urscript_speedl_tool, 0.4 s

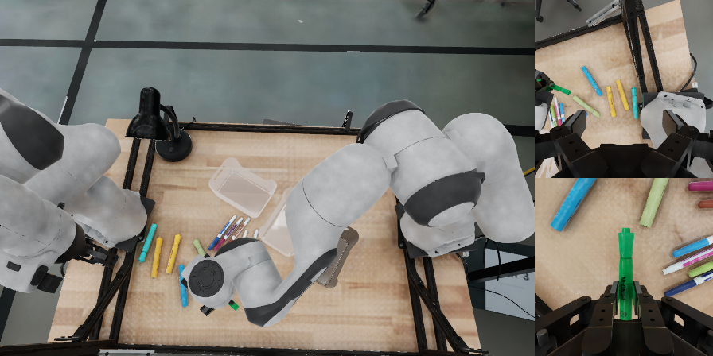R -100 979 89, 0 100 0, 65 0 76, 16. L -343 692 140, 0 100 -1, -95 0 31, 85. Camera 1043, 2 91 42, 100 -2 0

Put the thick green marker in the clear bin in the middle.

speedl(in_tool([0.000, 0.026, -0.022, 0.00, 0.00, 0.10]), a=5) # right
rq_move(254) # right
speedl(in_tool([0.000, 0.000, 0.000, 0.00, 0.00, 0.00]), a=5) # left
rq_move(0) # left
